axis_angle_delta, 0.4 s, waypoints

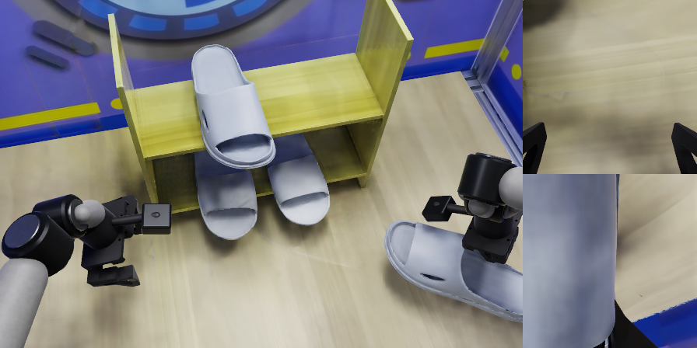R 320 -359 100, -22 -21 -95, 71 -71 -1, 1. L 433 223 141, -6 -31 -95, -99 14 2, 89. Camera 28 104 941, 54 -12 -84, -22 -98 0

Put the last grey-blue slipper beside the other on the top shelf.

right position: 3.8 6.4 5.3; rotation: 0.23 -0.16 0.96 26.1; gripper: 0.0
left position: 0.0 0.0 0.0; gripper: 9.0
